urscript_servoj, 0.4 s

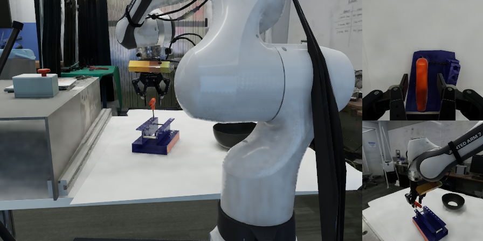R joints 14 32 9 -89 -12 128 28, 681 254 140, 14 -2 -99, 0 -100 2, 48. Camera -444 99 358, 97 4 -25, 4 -100 0
servoj([0.2482, 0.5589, 0.1571, -1.5575, -0.2160, 2.2297, 0.4901])
rq_move(116)

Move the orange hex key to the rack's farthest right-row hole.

servoj([0.2487, 0.5613, 0.1564, -1.5575, -0.2165, 2.2349, 0.4909])
rq_move(128)
